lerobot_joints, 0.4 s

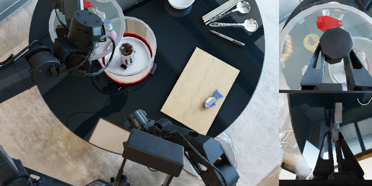R joints 57 125 -85 38 -33 -68, 243 -44 20, 6 -15 -99, 82 56 -3, 6. L joints -35 86 -95 22 54 -24, 471 257 337, 74 35 -58, 42 -91 -1, 26. Camera 239 19 960, 15 6 -99, 34 -94 0
{"right_j1.pos": 57.2, "right_j2.pos": 124.8, "right_j3.pos": -84.9, "right_j4.pos": 38.1, "right_j5.pos": -33.2, "right_j6.pos": -68.4, "right_grip.pos": 6, "left_j1.pos": -34.9, "left_j2.pos": 86.4, "left_j3.pos": -95.0, "left_j4.pos": 22.3, "left_j5.pos": 54.4, "left_j6.pos": -23.6, "left_grip.pos": 25}

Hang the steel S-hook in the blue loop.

{"right_j1.pos": 59.4, "right_j2.pos": 116.9, "right_j3.pos": -85.9, "right_j4.pos": 34.5, "right_j5.pos": -29.2, "right_j6.pos": -63.3, "right_grip.pos": 0, "left_j1.pos": -34.9, "left_j2.pos": 86.4, "left_j3.pos": -95.0, "left_j4.pos": 22.3, "left_j5.pos": 54.4, "left_j6.pos": -23.6, "left_grip.pos": 0}
